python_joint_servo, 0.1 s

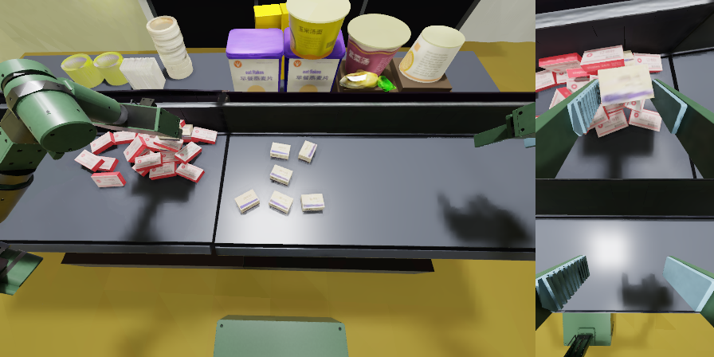R joints 165 -59 -110 -91 49 132 25, 624 -408 191, 37 0 -93, -1 -100 0, 86. L joints -141 -69 136 -105 -34 101 -42, 711 300 108, 48 -7 -88, -15 -99 0, 56. Torso joints 572. Base. Head 14 41. Camera 365 32 520, 46 3 -89, 2 -100 -2
right.servo_j([2.885, -1.023, -1.919, -1.596, 0.861, 2.298, 0.429])
right.gripper.move(0.086)
left.servo_j([-2.457, -1.196, 2.374, -1.827, -0.600, 1.755, -0.741])
left.gripper.move(0.056)
torso.move(0.572)
base.move(0.000, 0.000, 0.000)
head.move(0.245, 0.713)

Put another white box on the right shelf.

left.servo_j([-2.397, -1.363, 2.521, -1.843, -0.457, 1.781, -0.906])
left.gripper.move(0.050)
base.move(0.000, 0.000, -0.001)
head.move(0.243, 0.712)
